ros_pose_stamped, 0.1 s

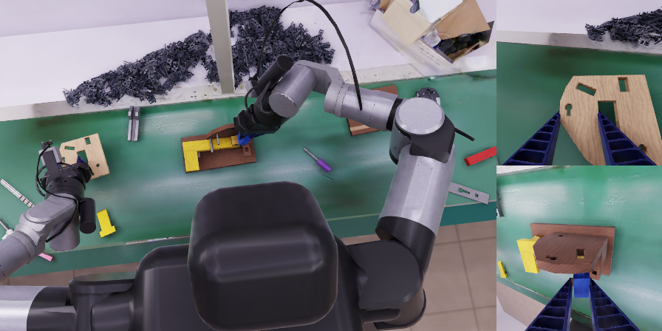R 371 -35 114, -2 42 -91, 4 -91 -42, 23. L 369 463 68, 71 24 -66, 22 -97 -11, 49. Camera 82 -11 1159, 20 -2 -98, -11 -99 0
right_pose: {position: {x: 0.3714, y: -0.0354, z: 0.1135}, orientation: {x: -0.977, y: -0.021, z: 0.004, w: 0.214}}
right_gripper: {position: 0.0232}
left_pose: {position: {x: 0.3692, y: 0.4631, z: 0.0681}, orientation: {x: -0.909, y: -0.078, z: -0.398, w: 0.097}}
left_gripper: {position: 0.0489}

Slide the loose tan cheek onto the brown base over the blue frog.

right_pose: {position: {x: 0.3714, y: -0.0347, z: 0.1107}, orientation: {x: -0.976, y: -0.020, z: 0.004, w: 0.215}}
right_gripper: {position: 0.0000}
left_pose: {position: {x: 0.3303, y: 0.4195, z: 0.0784}, orientation: {x: -0.904, y: 0.045, z: -0.408, w: 0.118}}
left_gripper: {position: 0.0074}
